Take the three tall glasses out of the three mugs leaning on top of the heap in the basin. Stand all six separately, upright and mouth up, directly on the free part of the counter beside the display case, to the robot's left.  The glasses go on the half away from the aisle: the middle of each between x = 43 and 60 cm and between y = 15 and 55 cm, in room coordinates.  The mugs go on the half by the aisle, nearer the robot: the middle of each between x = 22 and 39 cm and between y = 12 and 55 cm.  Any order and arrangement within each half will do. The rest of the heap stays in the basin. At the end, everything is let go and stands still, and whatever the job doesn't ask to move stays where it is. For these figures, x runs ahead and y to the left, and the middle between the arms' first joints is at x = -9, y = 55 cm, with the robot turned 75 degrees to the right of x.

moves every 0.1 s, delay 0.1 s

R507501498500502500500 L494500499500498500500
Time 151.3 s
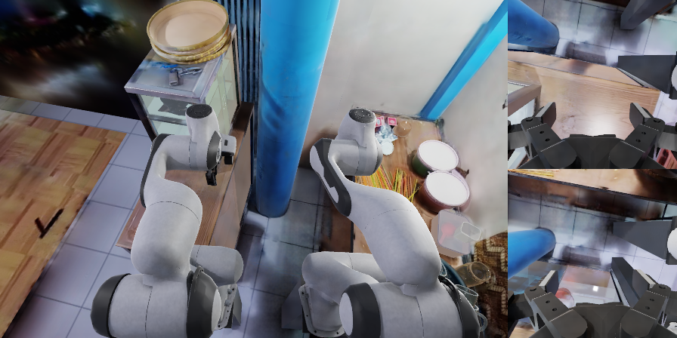C557 R573718382500600500496500400085e566634263 L465718388501600502496502400085e458635268

R513502495500504500500 L488500498500496500500
R531505488500510500500 L472500495500491500500
R543507483500514501500 L462500492500487500500
R557509477501517501500 L449500487500483500500
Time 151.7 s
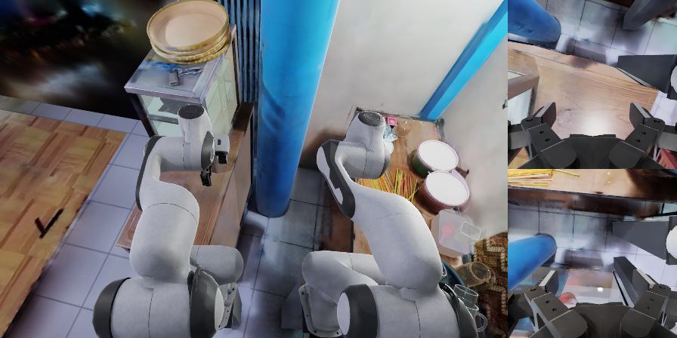C557 R581719378500600500485500401085e564635261 L457718387501600502506502400085e460635267

R562509475501519501500 L443500483500480500500
R563510470501521501500 L440500476500478500500
R560511467501521501500 L442500473500478500500
R557510462501521501500 L445501468499479500500
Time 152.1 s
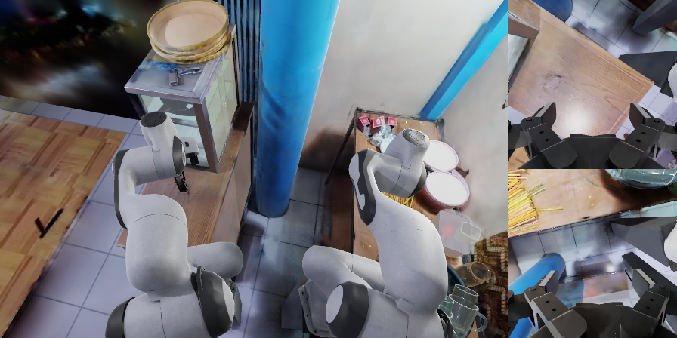C557 R607723366498600501456500410085e558638258 L433718380501600503537502407085e465637264

R555510459501521501500 L446501466499479500500
R552509455502520501500 L448500463500478500500
R549509452502520501500 L450499461500478501500
R545509448502520502500 L454500457500479501500
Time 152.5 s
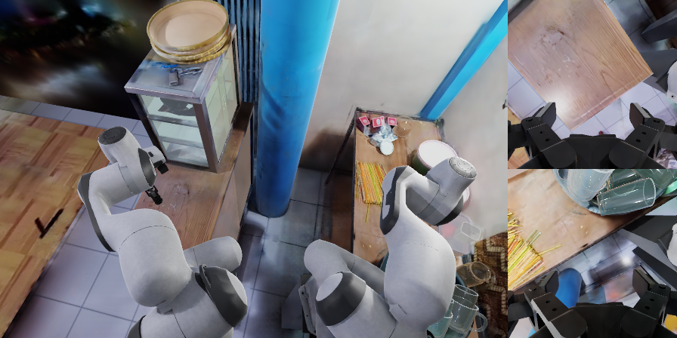C557 R629727347497600505429501430085e551639258 L409718366500600503566502425085e472639263

R543508446503520502500 L456500455500479500500
R541508444503519501500 L460500451500478500500
R540508442502519501500 L462499449499479500500
R538508444502518502500 L471500456499483500500
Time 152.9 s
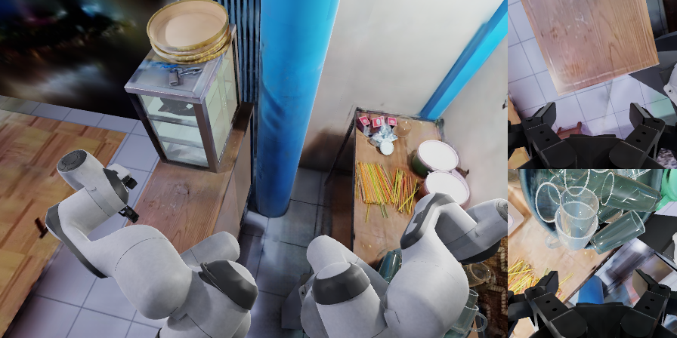C557 R646731322497599510411502455085e547638261 L390718346499600503587502451085e479639264

R538507447502518502500 L478500463500485500500
R530508459501514501500 L487501476500490500500
R522508470501510501500 L492501484500495500500
R510512488501505501500 L497500495
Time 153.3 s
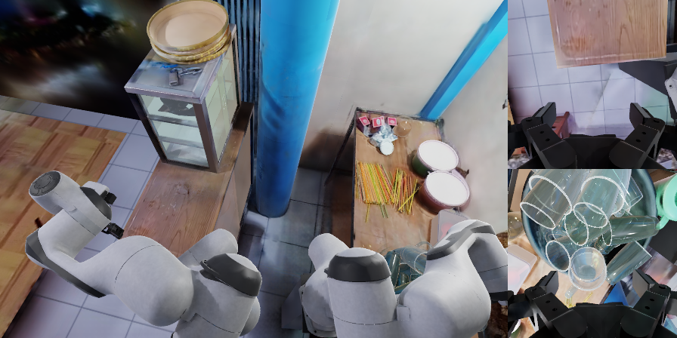C557 R659734301497599514402500478085e550635265 L381718332498600502595502468085e483640266

R505514496 L498500498
R501509502
R501503501
hold
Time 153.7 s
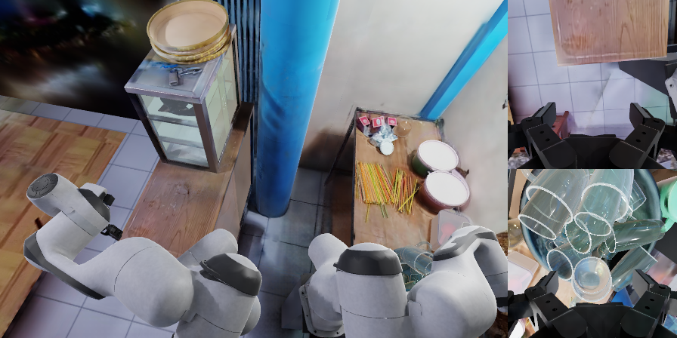C557 R661738299497599515402500481085e553634267 L381718331498600502595503469085e483640266

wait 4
R500505503
R500509505
R499523513
R499532518
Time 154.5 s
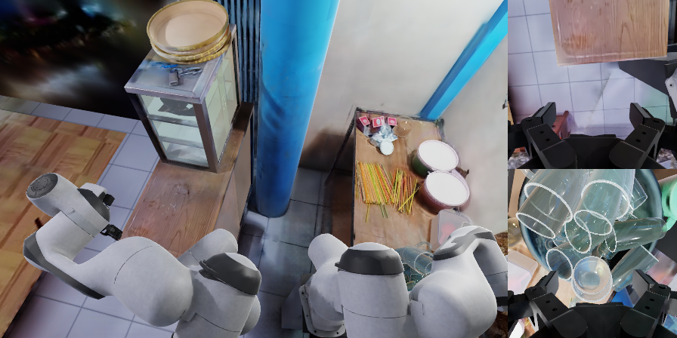C557 R661740301497599515402500481085e555633268 L381718331498600502595502469085e483639266

R498539521
R499538520500501500500
R499532515
R499527512
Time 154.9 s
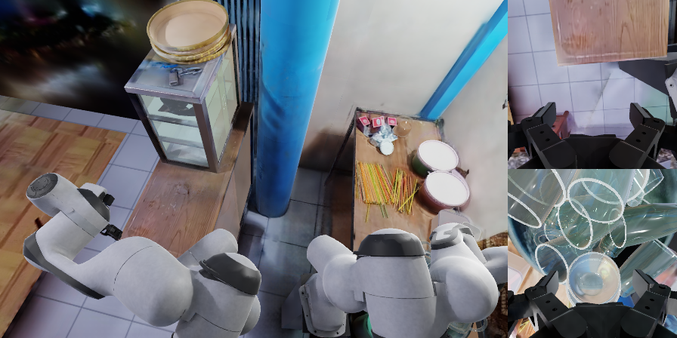C557 R660755309496599515402499481085e565630273 L381718331498600502595502469085e483639266

R500517507
R500512505
R500505502501500499460
R500502500500500499460
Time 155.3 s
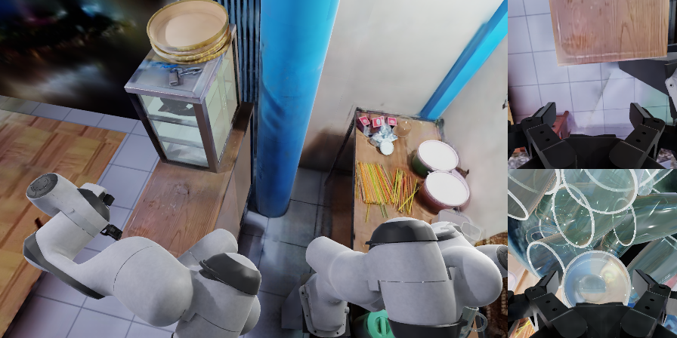C557 R660762312497599515402500481083e571629278 L381718331498600502595502469085e483639266

R500501499500500500460
R500500500500500500460
R500500500500500500460
R501500500500500500460
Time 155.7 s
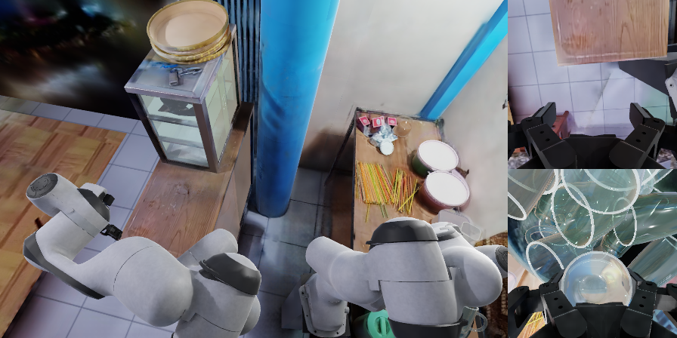C557 R659762312497599515402500481062e571629278 L381718331498600502595502469085e483639266

R501494497500500500460
R501488495
R502474484
R503464476
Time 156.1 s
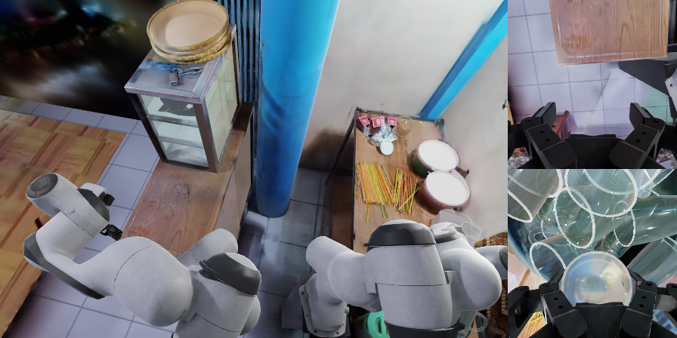C557 R660759310497599516402500481062e568630275 L381718331498600502595502469085e483639266

R504456469
R504454469
R503455477
R503455485
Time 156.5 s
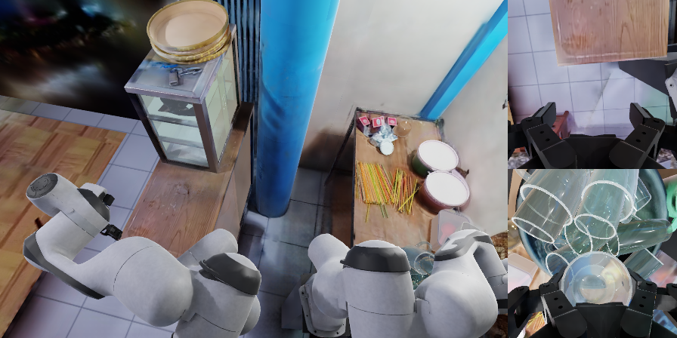C557 R662741298497599516402500482062e555633268 L381718331498600502595502469085e483639266

R501468494
R500480497
R499494499
R499498500
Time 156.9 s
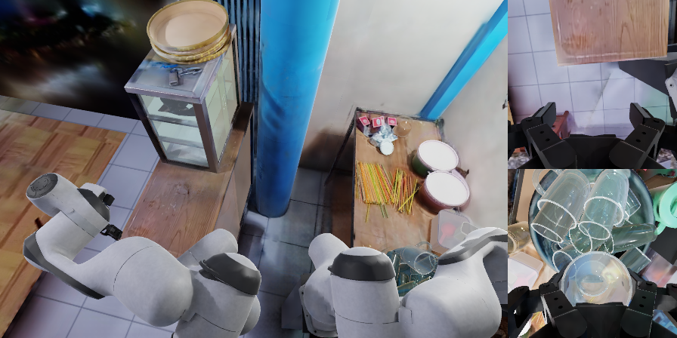C557 R663729295497599515402500481062e550635265 L381718331498600502595502469085e483639266

hold
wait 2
R499493501
R498486501
R493481510500495499490
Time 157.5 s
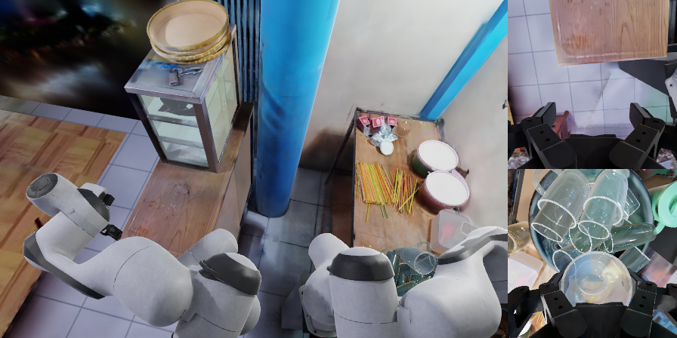C557 R662727295497599515402500481062e549636265 L381718331498600502595502469085e483639266

R488482518500490499490
R477493535499483499490
R471502545499477498490
R465507554499473498490
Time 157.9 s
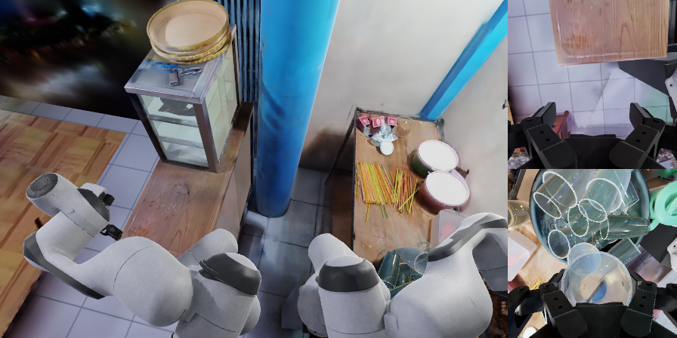C557 R656722306496599514408501461062e546638262 L381718331498600502595502469085e483639266

R465506555500472497490
R465505556500472497490
R464506557500471497490
R461506555500471497490
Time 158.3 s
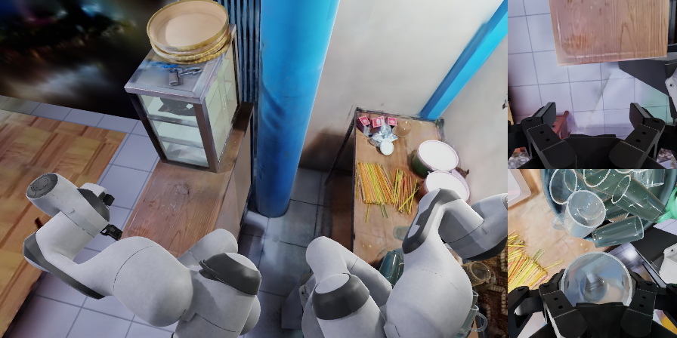C557 R641725330494599511433504426062e548641256 L381718331498600502595502469085e483639266

R459505553500471498490
R454505549501470497490
R451506546501469497490
R447506541501469497490
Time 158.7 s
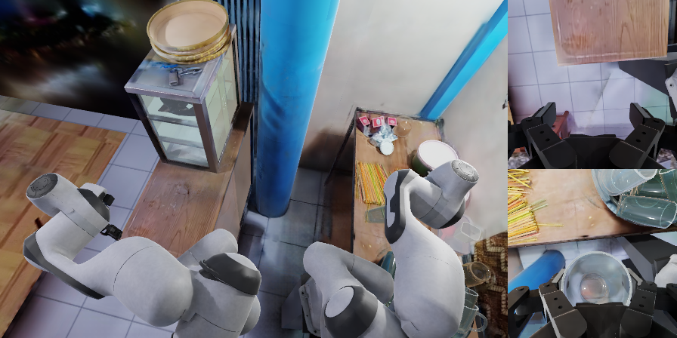C557 R625727351494599508469506405062e556641253 L381718331498600502595502469085e483639266

R444506537501469498490
R441505532502469498490
R439506528503470498490
R437506524503470497490
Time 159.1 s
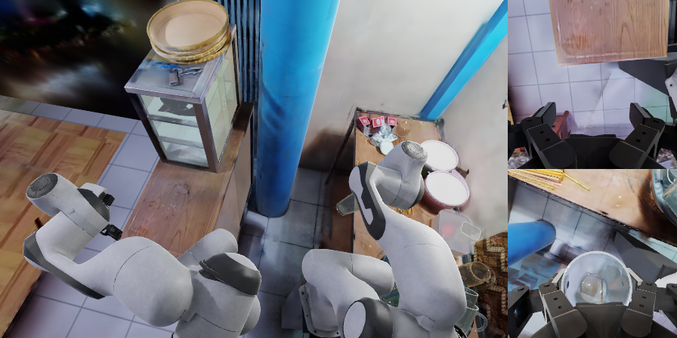C557 R598729369495600507523508403062e568640252 L381718331498600502595502469085e483639266

R436506521503470497490
R435506518503472498490
R435506519503473499490
R435505518503473499490
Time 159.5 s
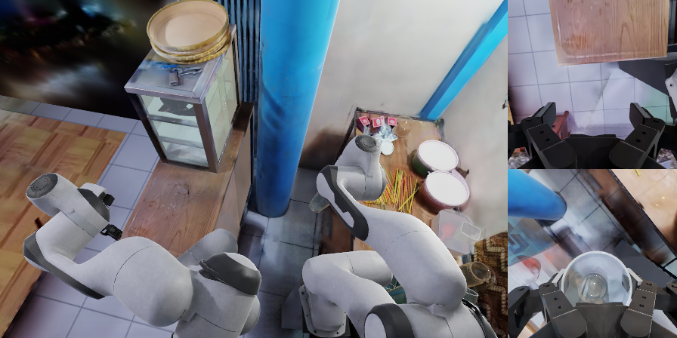C557 R571732378495599509564510424062e577639257 L381718331498600502595502469085e483639266

R434504518503474498490
R434503517504476499490
R433503516504477499490
R434503515504477499490
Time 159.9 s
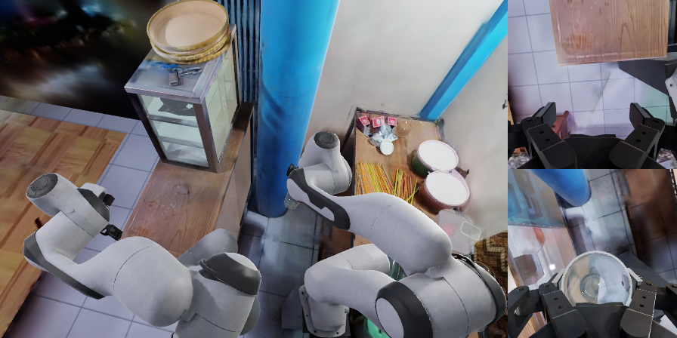C557 R542734385493599513589512455062e581633271 L381718331498600502595502469085e483639266

R433503515504478499490
R433502515504479500490
R433502514504479500490
R433502514504480500490
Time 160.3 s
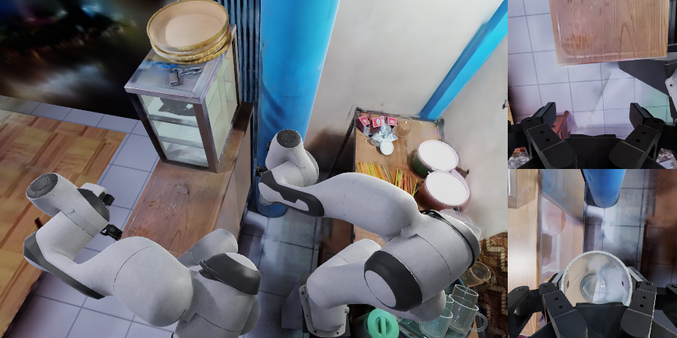C557 R514735392490598517599512488062e576628288 L381718331498600502595502469085e483639266

R432503513504481500490
R432503513505482501490
R432502514505482501490
R433502514505483501490
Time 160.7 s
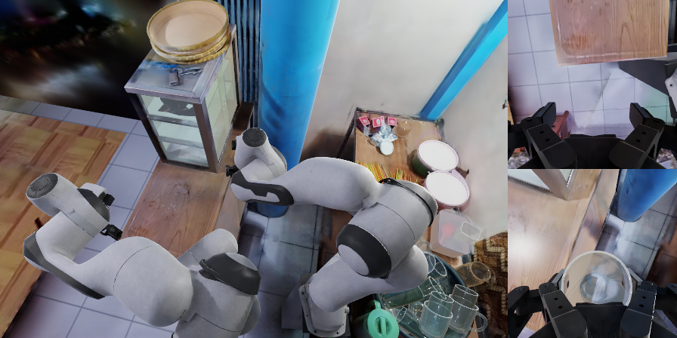C557 R485736397484597520598512519062e563627303 L381718331498600502595502469085e483639266

R432503514505484500490
R432503514506484500490
R432503514506485501490
R432502514506486502490
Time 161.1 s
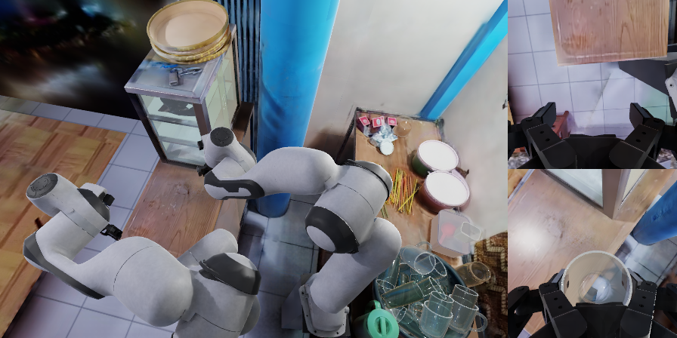C557 R456737403478595523590510543062e548631317 L381718331498600502595502469085e483639266

R433502514506486501490
R432502514506487501490
R431502515506488501490
R432503515506488501490
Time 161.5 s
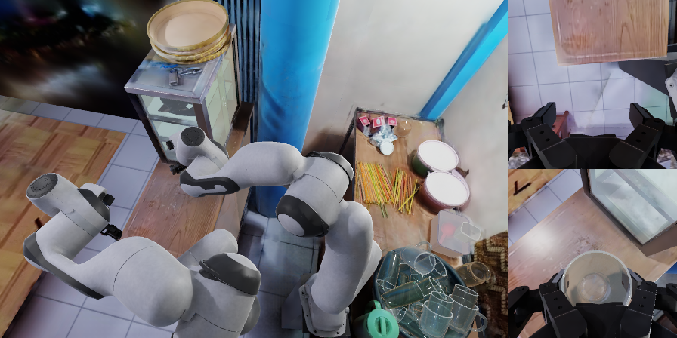C557 R427738409471592526578507562062e534640328 L381718331498600502595502469085e483639266

R431503514506488502490
R432505513506488502490
R434508513506489501490
R448522511504491501490
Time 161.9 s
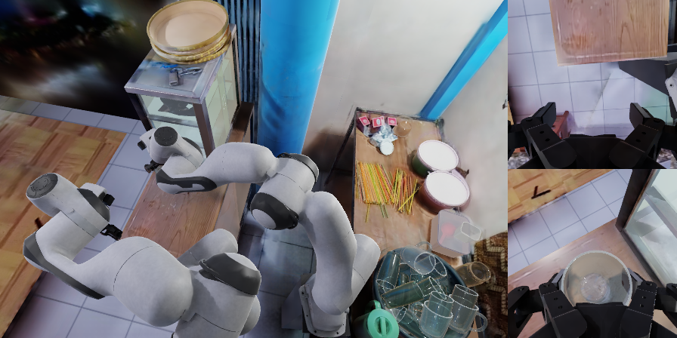C557 R399740414463588529566503575062e519656337 L381718331498600502595502469085e483639266

R460533509503493501490
R480547507502496500490
R489552504
R496550501
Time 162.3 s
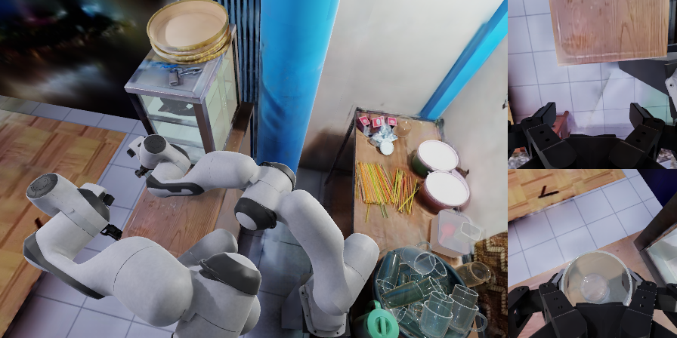C557 R385756417460587528559501581062e509674343 L381718331498600502595502469085e483639266

R498545501
R499531501
R499521501
R498511501
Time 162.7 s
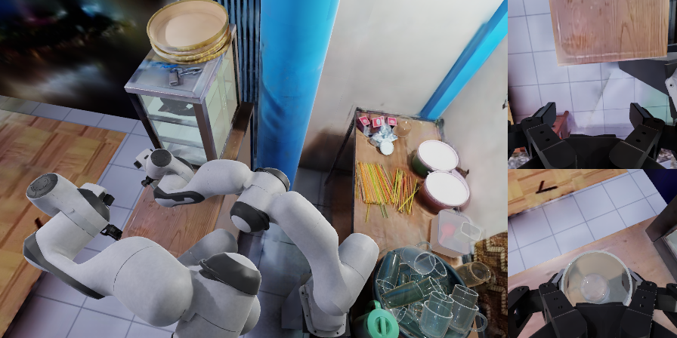C557 R385773417460587528559501581062e505684345 L381718331498600502595502469085e483639266

R499511501
R500511500
R501510500
R502510499
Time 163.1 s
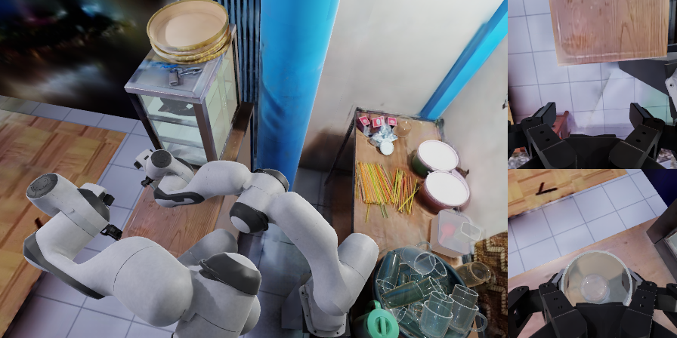C557 R384773418460587529559501581062e505685345 L381718331498600502595502469085e483639266

R502510499
R502510499
R502510499
R502510499
R502510499
R501505499501500500520
R500500499501500500520
R500500499500500499520
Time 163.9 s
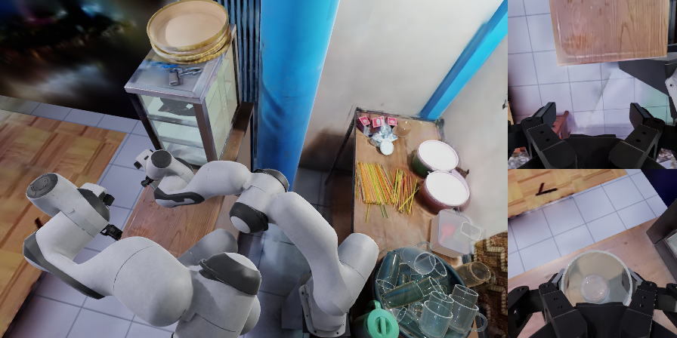C557 R384774418459587529559501581065e505685345 L381718331498600502595502469085e483639266

R500499500500500499513
R502494499
R503489497
R508473494
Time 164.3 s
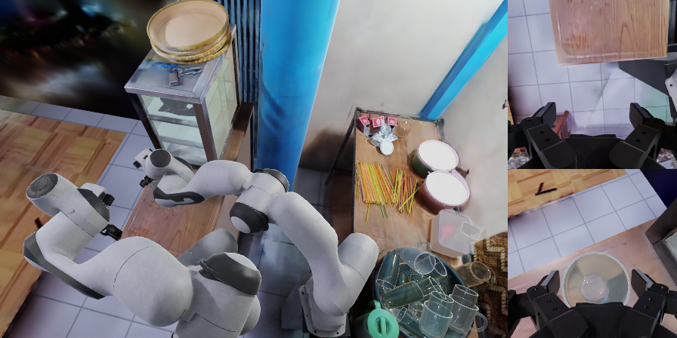C557 R384771418460587529559500581082e506683345 L381718331498600502595502469085e483639266

R511460492
R524452489499501499500
R534452487498501498500
R551467486497502497500
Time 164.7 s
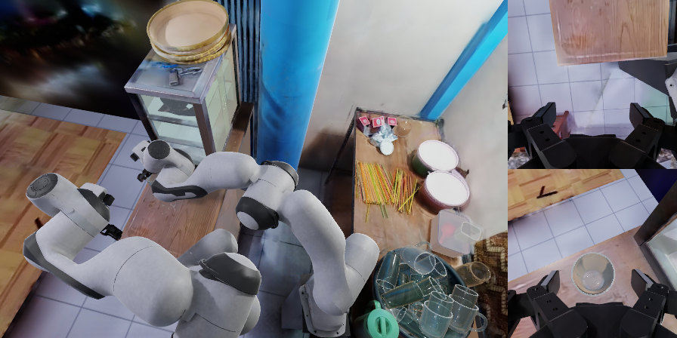C557 R390753415461587529560500580082e512668342 L381718331498600502595502469085e483639266

R561481487496503497500
R568496487495504497468
R568500487495505497468
R568500487496505496460
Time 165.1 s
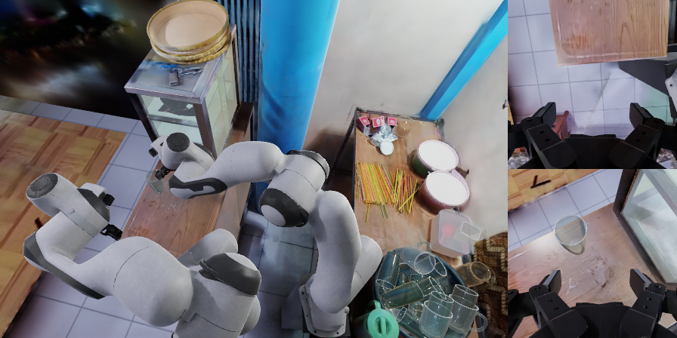C557 R416745409466591526565502576074e528647335 L381718331498600502595502469085e483639266

R568499487496504496461
R568499487495505497471
R569499489495505498481
R568499488495506498491
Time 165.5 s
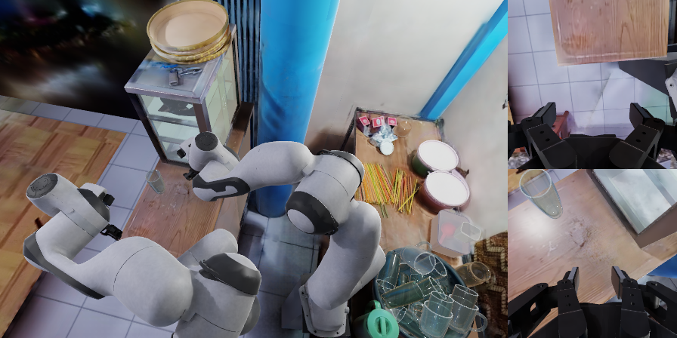C557 R445744404473594522571504570034e543635325 L381718331498600502595502469085e483639266

R568499487495507498500
R567499487495508498500
R567498488495508499500
R568499489495509500500
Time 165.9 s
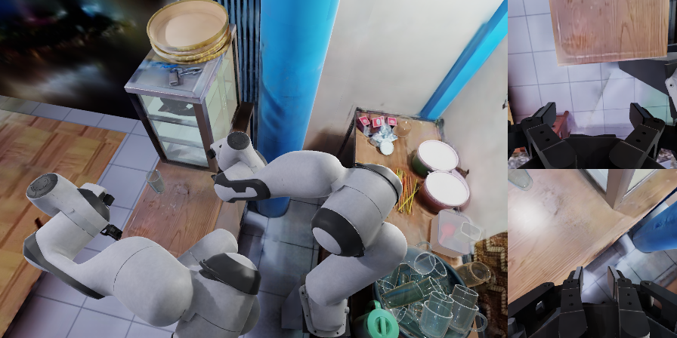C557 R473743399478596518579507561029e555629311 L381718331498600502595502469085e483639266

R568499489495510500500
R567499488495510500500
R566498488495511501500
R567498489495512501500
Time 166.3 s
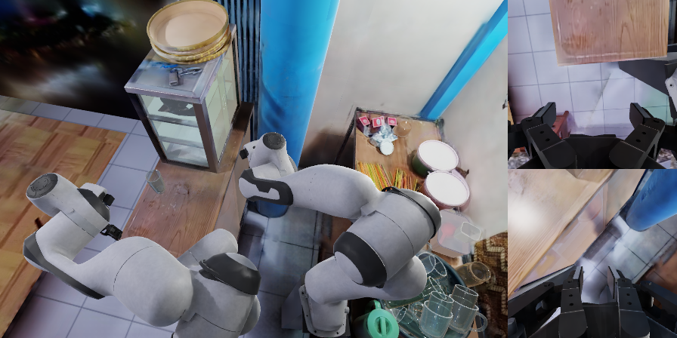C557 R502742393480597514588511546029e565627295 L381718331498600502595502469085e483639266

R568498489495512501500
R567498488496513502500
R567498488496513502500
R567498486496514502500
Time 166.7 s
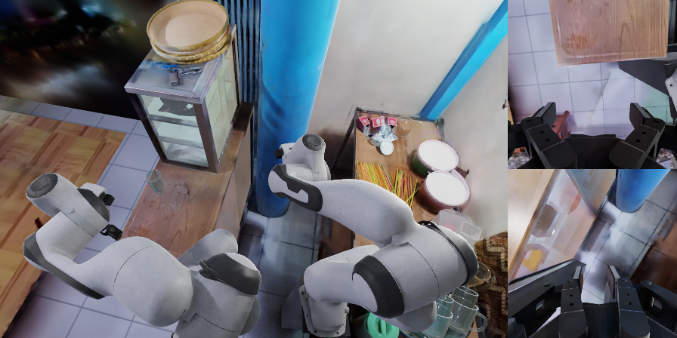C557 R531741388480597511595517526029e572629279 L381718331498600502595502469085e483639266

R567497487496515502500
R567497485497517503500
R566498483497517504500
R566497483498518504500
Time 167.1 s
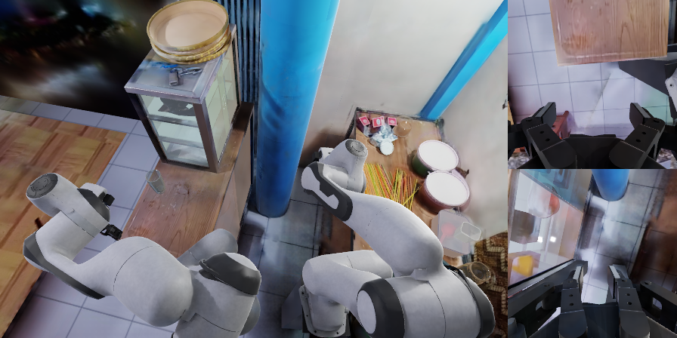C557 R559740382478597511597522500029e573634265 L381718331498600502595502469085e483639266

R566496483498519504500
R565496481499520505500
R564496480499520505500
R564496479500521505500
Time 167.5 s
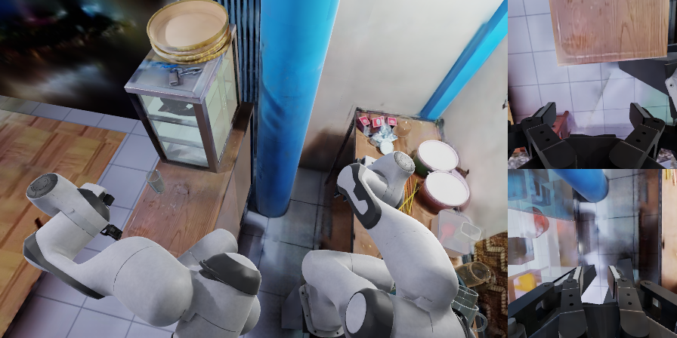C557 R587738374475595517591529470029e567638256 L381718331498600502595502469085e483639266

R564496478500522506500
R562498472501522506500
R560499469501521506500
R556500463502521505500
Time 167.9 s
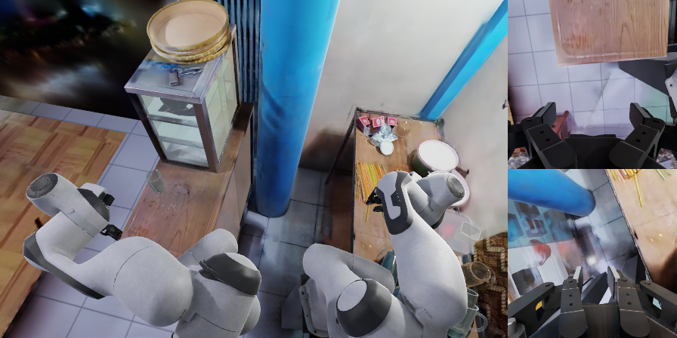C557 R614736362474592528572538442029e560639255 L381718331498600502595502469085e483639266

R554501460503521505500
R550503455504521505500
R548504452504521505500
R546505450505520504500
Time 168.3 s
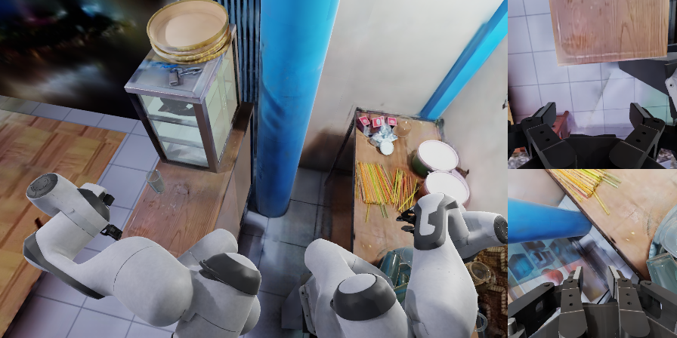C557 R636736344479588542546547424029e555639256 L381718331498600502595502469085e483639266

R544505449505520504500
R538507455505518503500
R534509462504515503500
R522520480503510502500
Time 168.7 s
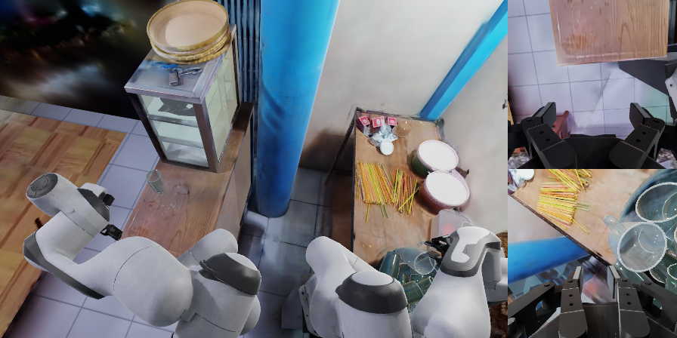C557 R653738323489584554519555419029e555639256 L381718331498600502595502469085e483639266

R515530492502506501500
R506528504500503501500
R502520504
R501507502
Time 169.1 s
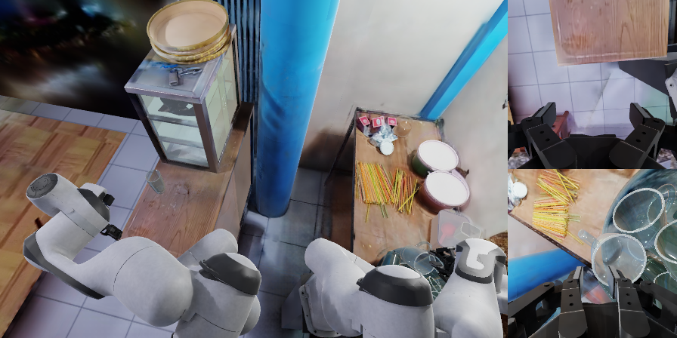C557 R658748319491582556511557418029e562637258 L381718331498600502595502469085e483639266

R501503499
hold
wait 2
R500505503
R499509507
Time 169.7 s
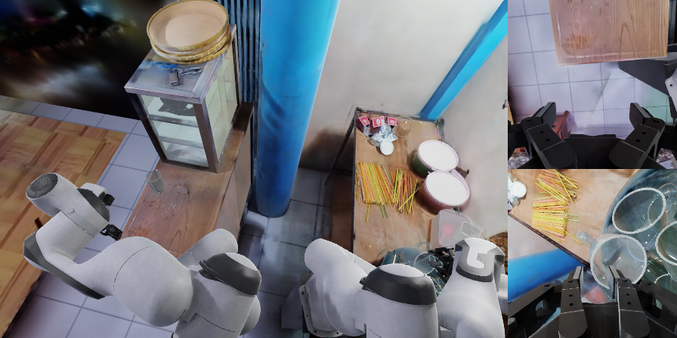C557 R658749320492582556511557418029e565637259 L381718331498600502595502469085e483639266

R498520515
R498527520501499500500
R498528519
R499524516
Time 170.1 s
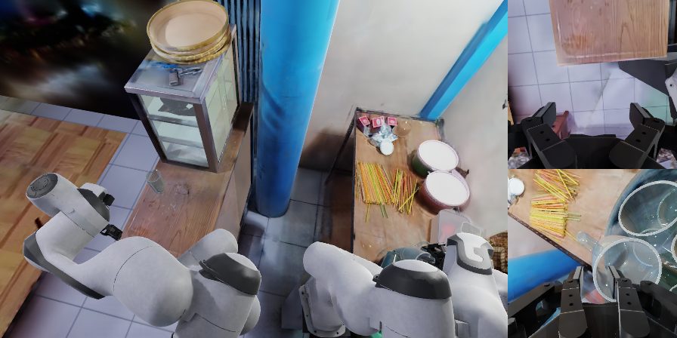C557 R657757326491582557512557419029e572636260 L381718331498600502595502469085e483639266

R499515510
R499511507
R500505502500500500470
R500502500500500500470
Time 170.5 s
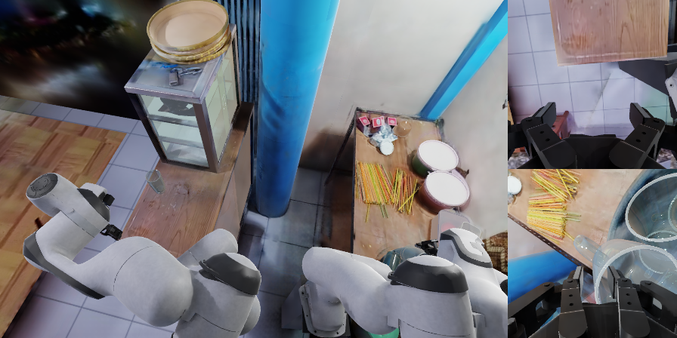C557 R657763330491582557512558419028e579636262 L381718331498600502595502469085e483639266

R500500499499500500473
R500500499499500500484
R500500500500500500493
R500500500500500500494
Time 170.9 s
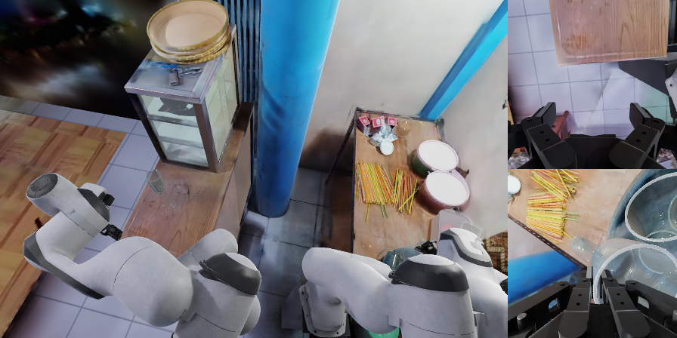C557 R657763330491582556512557419006e579636262 L381718331498600502595502469085e483639266

R500494500500500500494
R500487501
R499472502
R499462502
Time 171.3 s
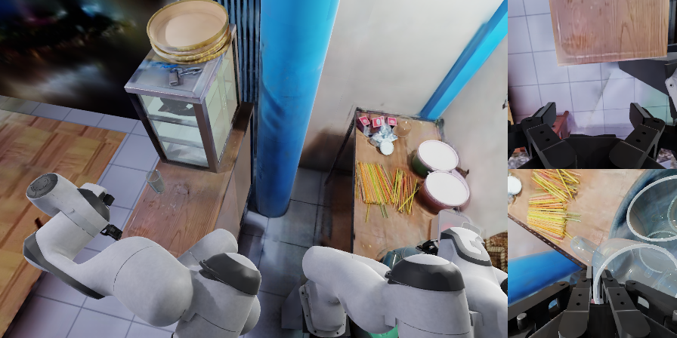C557 R657760331491582556512557419006e576636262 L381718331498600502595502469085e483639266

R499454501
R499452501
R498464501
R499478500
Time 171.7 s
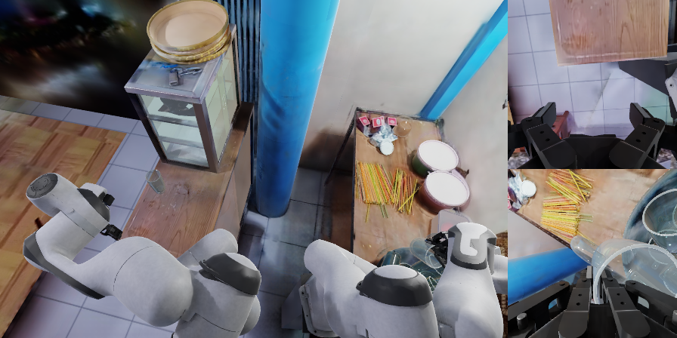C557 R657742331491582557512557419006e564637258 L381718331498600502595502469085e483639266

R499494500
R499497501
hold
hold
